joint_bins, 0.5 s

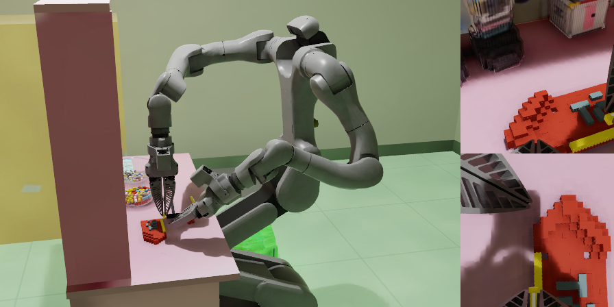R joints 1 -5 -96 -77 51 -67 35, 238 122 61, 4 20 -98, 100 -8 2, 5. L joints 110 22 -11 -142 -13 62 -22, 227 206 54, 72 -31 -62, -40 -92 0, 0. Base. Camera 477 1643 812, -27 -90 -34, -96 29 0

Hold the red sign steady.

130 143 120 148 134 136 130 7 128 128 128 128 128 128 128 0 128 128 128
